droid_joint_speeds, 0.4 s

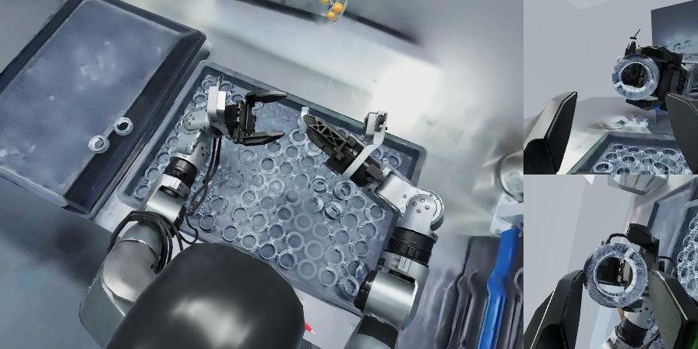R joints -76 -17 -1 50 81 70 30, 361 59 226, 21 98 8, 24 3 -97, 42. L joints -49 28 2 45 -49 -18 -82, 361 112 210, 34 -83 45, -90 -42 -10, 66. Camera 102 -3 710, 28 16 -94, 50 -87 0

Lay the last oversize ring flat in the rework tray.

[-0.34, 0.01, 0.24, 0.56, -0.27, -0.06, 0.56, 0.69, -0.01, 0.09, -0.24, 0.03, -0.22, -0.09, 0.05, 0.19]
